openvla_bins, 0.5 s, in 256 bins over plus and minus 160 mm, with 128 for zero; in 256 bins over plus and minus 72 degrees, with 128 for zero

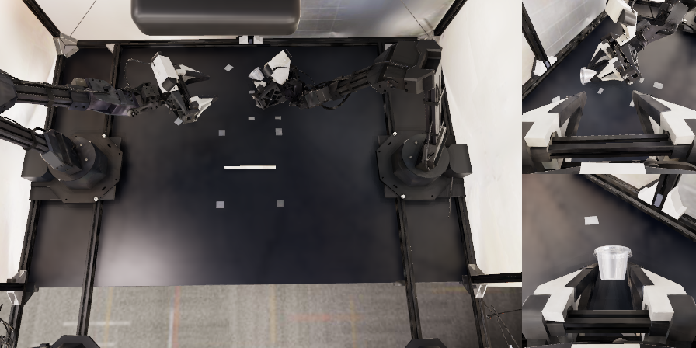R -4 -295 1081, -61 -45 65, 71 -67 21, 32. L -133 -226 927, 84 -29 46, 44 86 -26, 57. Camera 975, 0 -29 -96

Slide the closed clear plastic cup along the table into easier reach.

110 161 119 128 125 119 127 128 129 128 128 128 128 255
